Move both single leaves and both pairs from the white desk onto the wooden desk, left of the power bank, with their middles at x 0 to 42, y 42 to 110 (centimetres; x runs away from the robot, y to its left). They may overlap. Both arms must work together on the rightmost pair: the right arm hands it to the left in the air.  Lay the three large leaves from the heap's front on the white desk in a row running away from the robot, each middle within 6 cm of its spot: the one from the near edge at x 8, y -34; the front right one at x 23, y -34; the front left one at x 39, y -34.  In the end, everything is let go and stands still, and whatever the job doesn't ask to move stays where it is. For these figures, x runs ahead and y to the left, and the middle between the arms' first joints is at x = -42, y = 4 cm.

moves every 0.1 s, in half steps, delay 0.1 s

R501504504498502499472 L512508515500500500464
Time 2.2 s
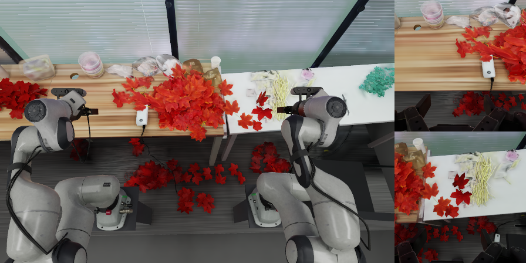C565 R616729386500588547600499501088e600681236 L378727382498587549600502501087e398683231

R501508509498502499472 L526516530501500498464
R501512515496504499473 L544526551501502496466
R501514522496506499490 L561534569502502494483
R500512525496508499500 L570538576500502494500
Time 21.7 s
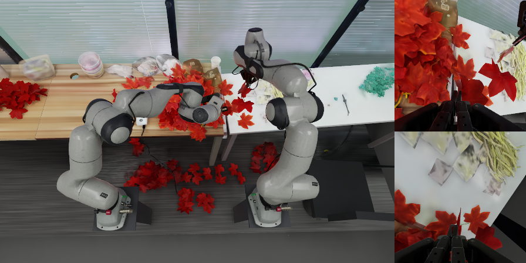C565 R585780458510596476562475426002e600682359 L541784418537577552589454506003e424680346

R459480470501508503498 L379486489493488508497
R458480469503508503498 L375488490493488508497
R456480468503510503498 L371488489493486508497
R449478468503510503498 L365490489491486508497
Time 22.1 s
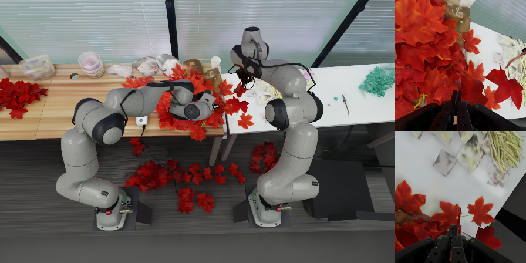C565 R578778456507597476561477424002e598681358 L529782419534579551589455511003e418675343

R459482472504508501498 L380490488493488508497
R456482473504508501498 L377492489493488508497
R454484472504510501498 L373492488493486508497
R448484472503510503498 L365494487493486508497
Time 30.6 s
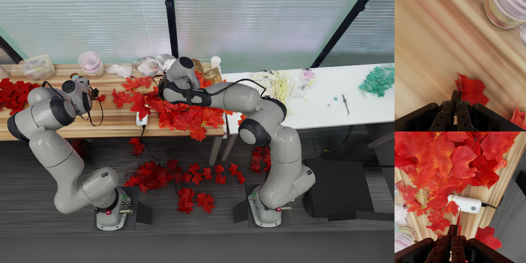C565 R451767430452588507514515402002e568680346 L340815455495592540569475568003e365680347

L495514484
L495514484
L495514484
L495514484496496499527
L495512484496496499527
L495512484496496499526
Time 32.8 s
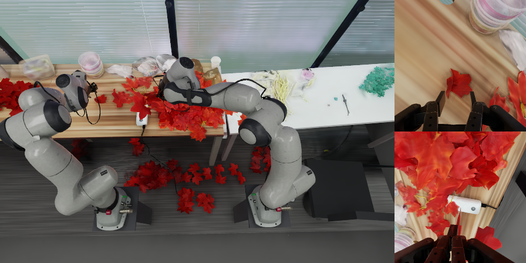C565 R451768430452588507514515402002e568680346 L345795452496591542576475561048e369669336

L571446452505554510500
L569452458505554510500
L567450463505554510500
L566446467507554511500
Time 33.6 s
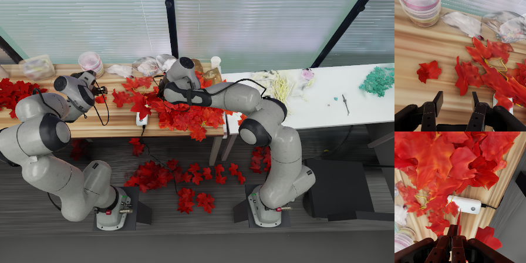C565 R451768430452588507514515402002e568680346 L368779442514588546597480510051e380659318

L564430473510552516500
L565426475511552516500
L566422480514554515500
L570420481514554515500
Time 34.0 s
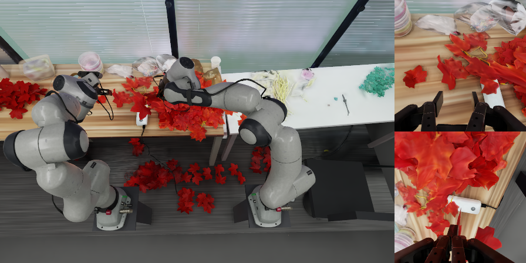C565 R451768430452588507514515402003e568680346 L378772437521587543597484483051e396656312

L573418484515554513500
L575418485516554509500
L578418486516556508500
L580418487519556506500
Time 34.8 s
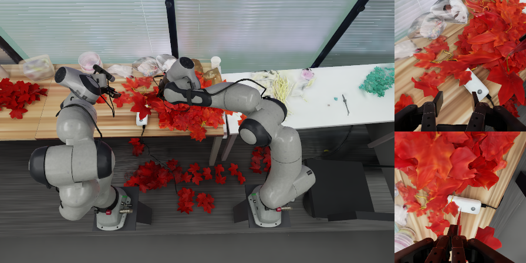C565 R451768430452588507514515402003e568680346 L399757428532588535576498435051e416657299

L587410491518560504500
L585410490518560504500
L583412490517560506500
L580414487515560507500
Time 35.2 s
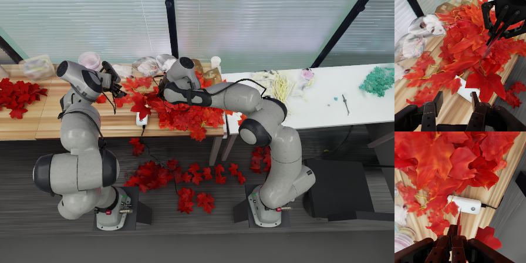C565 R451768430452588507514515402003e568680346 L410748425538588530556504417051e420658293

L580416487515560507500
L582418487515562505500
L575446495514552503500
L565470502512540502500
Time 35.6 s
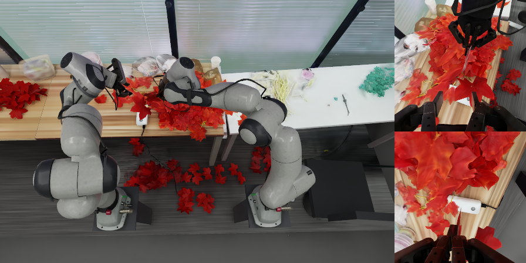C565 R451768430452588507514515402003e568680346 L421739422541588523532510406051e421658290

L554490508511530499500
L547498511509526499500
L537500514507520498500
L529502520508516496500
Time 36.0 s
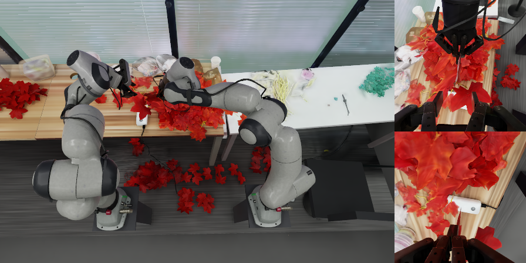C565 R451768430452588507514515402003e568680346 L428739420541589520521512403051e421658289

L524504523508514496500
L523506527508512494500
L522510528506510494500
L524510529506510494500
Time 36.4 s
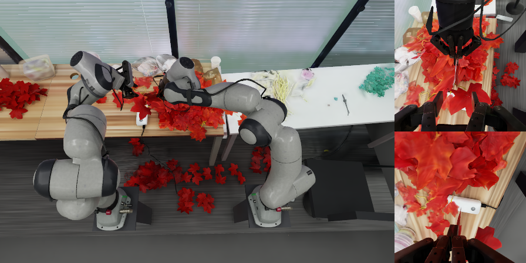C565 R451768430452588507514515402003e568680346 L430741420540589520519513403051e421659289

L526510530506510494500
L524504529507510492500
L521498526507510492500
L519492525507510492500
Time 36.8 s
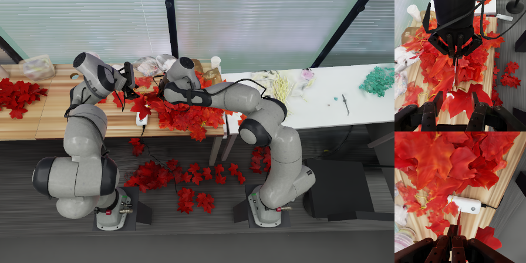C565 R451768430452588507514515402003e568680346 L431744420540590519518513403051e420658290

L517490525507510492500
L517490525506510494500
L517490525506510494500
L518490523506508494500
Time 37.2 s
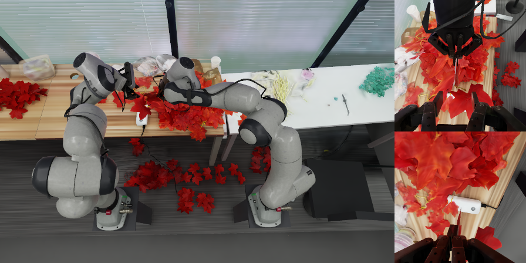C565 R451768430452588507514515402003e568680346 L431744421540589519517513402051e420658290

L515488520504506493500
L510490514502504494500
L506492508
L503494503
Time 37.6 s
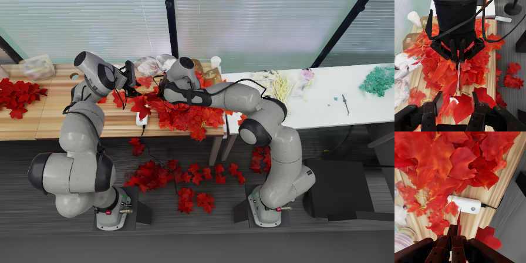C565 R451768430452588507514515402003e568680346 L433743423543588520514515402051e417657292

L501496498
L497496495
L497498495
L497498495
L497498495
L497498495
L500500494
L500500494
L498500493
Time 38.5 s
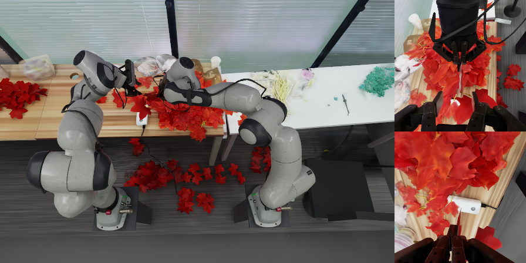C565 R451768430452588507514515402003e568680346 L433743424544587520514515402051e416657293

L497500495
L497500495
L497500495
L509516499
L518534502504502501500
L529554508
L534566513
L537568516
L532558519
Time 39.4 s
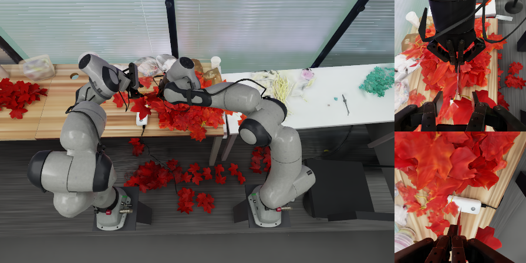C565 R451768430452588507514515402003e568680346 L436748424542588521513517402051e416657294

L528548522
L526542523500502494500
L526536523500502494500
L523532520
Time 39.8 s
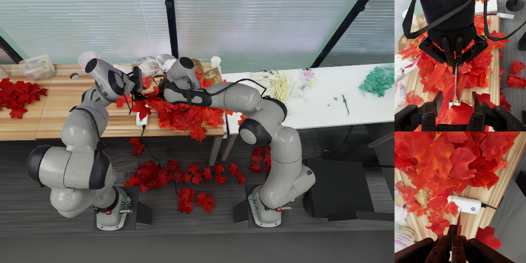C565 R451768430452588507514515402003e568680346 L438754425542588521513517402051e415656296

L520530517
L518528516
L518530516
L518530516
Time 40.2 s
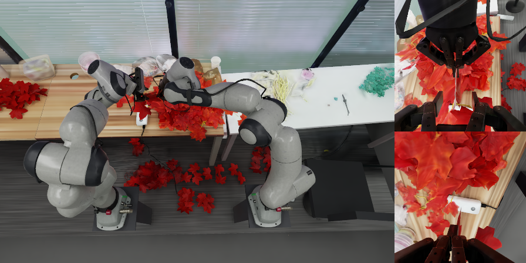C565 R451768430452588507514515402003e568680346 L440756426543588521513517402051e412656299

L516526516501500498460
L512520515499500497460
L508516513499500497460
L509514511498500499467
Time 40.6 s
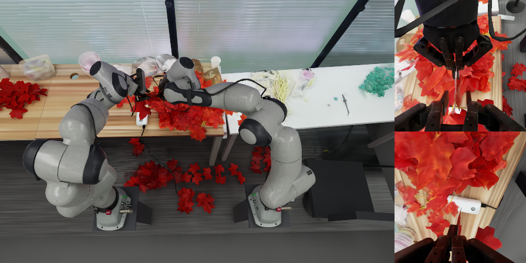C565 R451768430452588507514515402003e568680346 L441758426543588521513517402024e411656300

L508512513500500500483
L509512511498502499492
L508512507498502499495
R496496501 L506510506496500499495
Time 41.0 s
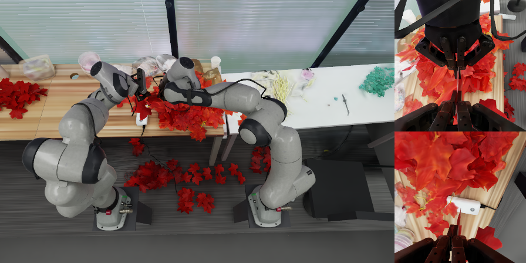C565 R452768430453588506514515402003e568680346 L442759427543588522513518402004e411656301

R494494500 L505508504
R492492499 L503504503
R491490497
R491488497
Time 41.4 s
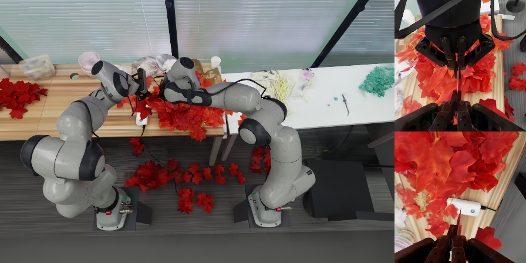C565 R453769430453588506514514402002e568681346 L442760428543588521512517402003e409655303

R489488496
R489488496
R489488496
R489488494
R489490494 L501502496
R491490495 L501502496
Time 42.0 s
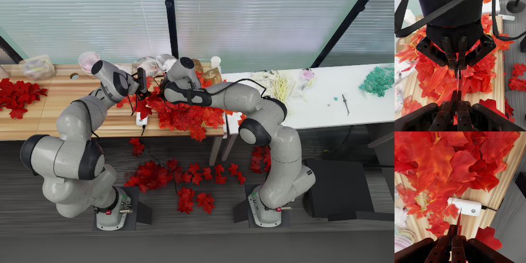C565 R453769431453588507514515402002e568681346 L442759428543588521513517402003e409655303

R492490493 L502504494
R492492493 L502504494
R492492493 L502504494
R492492493 L502504494
R492492493 L502504494
R492492493 L502504494
R492492493 L504504495
R492492493 L504504495
R492492493 L504504495
R492492493500498500538 L504504495
R492492493500498500538 L504504493
R492492493500498500537 L504504493
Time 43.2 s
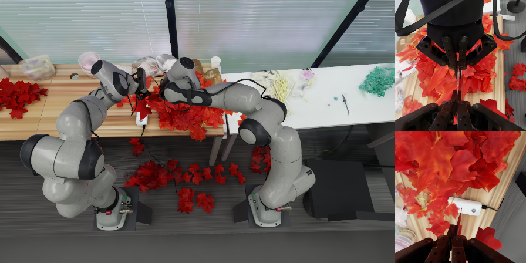C565 R451768430452588507514515402010e568680346 L442759428543588521513517402003e408655303

R510508501499500497523 L502502494
R529530514496504494510 L494498498
R534540518496504492500 L492494499
R528536511496504494500 L492494499
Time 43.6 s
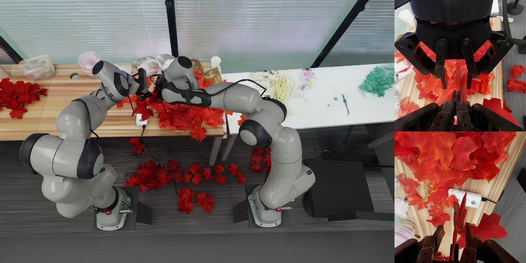C565 R449764429451587507515517403040e568680345 L443761428544587519513515402002e408655304

R516526503 L492494499
R505512497 L492494499
L492494499
R499496497 L494494500
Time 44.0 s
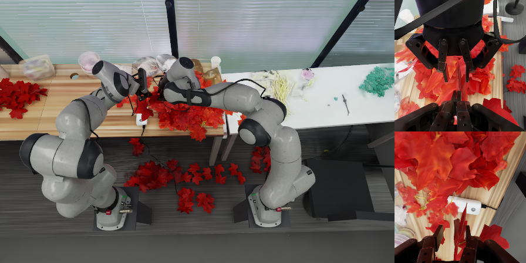C565 R451768430453588507514515402040e568681346 L443760428544587520513515402002e408655304

R499494497 L494496498
R518488497 L482492496
R537482497 L468490494
R562484491503492499540 L442490496503500499497
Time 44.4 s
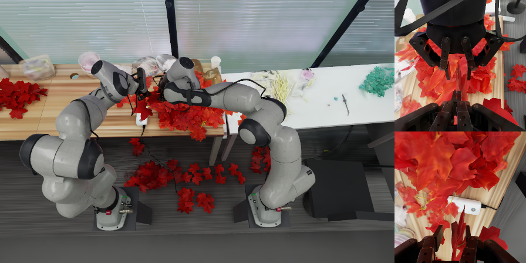C565 R452768430453588507514515402040e568680346 L441760428543588521514516402002e408655304

R579486484508482496540 L424492494499498496497
R572490480508480496540 L435496493497498495497
R559500473510476495533 L436504502497490489497
R544510468512472496520 L437510513499484485497
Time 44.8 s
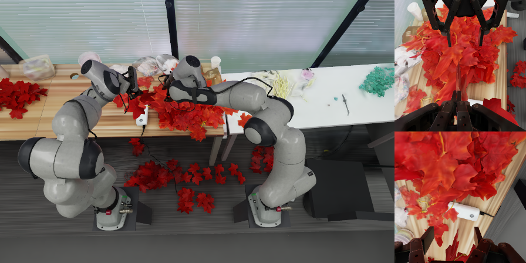C565 R461767431454589507520518404075e572676345 L430758430542588523517518403002e408655303

R532514466514470496507 L439516518499482483497
R527518471516468495500 L434522527500480481497
R527518475518466496500 L432526534501478479497
R525516481518468496500 L439528539501480477497
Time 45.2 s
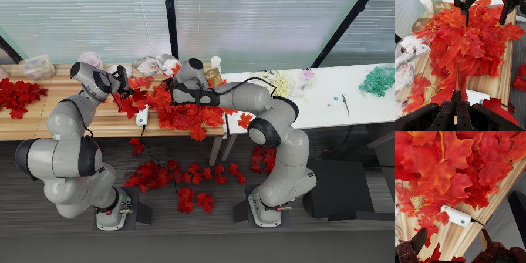C565 R466770427457590505535522409088e575674343 L418759431543586528527517405002e406655303

R527516484518468496500 L437532544500478475497
R528518484521468494500 L434534548500478475497
R528516486521468494500 L439532549500478475497
R530516485521468494500 L437530555502478475497
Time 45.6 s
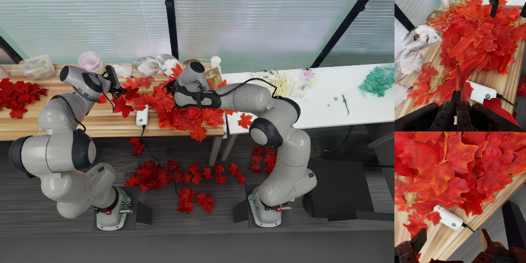C565 R468774424459591504550526417088e576673342 L406761435544584533540515409002e400655307

R530516485523466493500 L436526559502476473497
R530514487521468494500 L441524558502478473497
R530516485521468492500 L436526559502478473497
R530516485523466493500 L433526562502476473497
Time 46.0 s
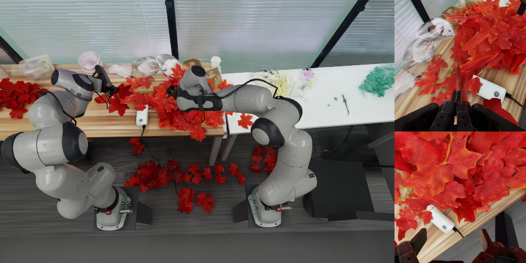C565 R472778422461592505563531428088e577672342 L394764439545580539552512415002e393656312

R530514487521468494500 L437526561504478474497
R530514485521466494500 L435528563504476474497
R530516485523466493500 L431530561504474474497
R530514487521468494500 L434530560504476476497
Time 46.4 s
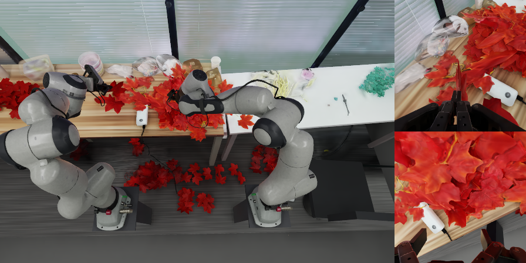C565 R475782419463593506574533442088e578671341 L382766445546577545562509422002e385657316

R528514484521466494500 L430532559504476476497
R530514485523466493500 L427532560502474475497
R530512487523468493500 L432532558502476475497
R530514485521466492500 L428536558502474473497
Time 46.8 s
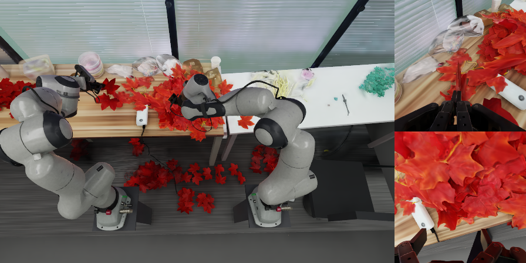C565 R478786417465593508583535457088e579670341 L370769449545573551571506430002e378660320

R529514482521464494500 L426538558502472473497
R528510486521466494500 L429538554502472475497
R530512487521466494500 L427540554502472475497
R530512487523466493500 L423542554502470473497
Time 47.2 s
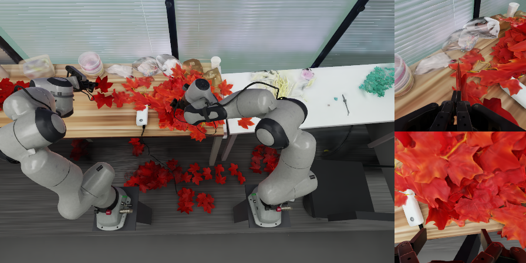C565 R482790414467594510590534474088e580670340 L359772454543570557579501439002e370663324

R526510485521468494500 L428542552502472475497
R527512484521466494500 L424546551502472475497
R528512484521466494500 L420548549502470473497
R528510486521468494500 L425546549502472475497
